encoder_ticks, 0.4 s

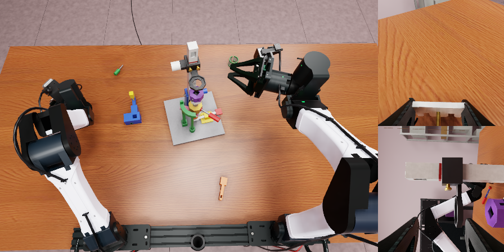R joints 0 99 61 35 -74 87, 412 -96 301, 30 95 -1, 2 -2 -100, 39. L joints 20 136 73 34 -37 -14, 489 533 39, 46 80 -39, 85 -52 -6, 39. Camera 58 35 795, 37 -1 -93, -2 -100 1
2045,3170,2738,2448,1211,3035,39,2274,3601,2876,2438,1629,1883,39

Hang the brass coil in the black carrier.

2045,3170,2738,2448,1211,3035,38,2160,3488,2963,2260,1608,1815,0
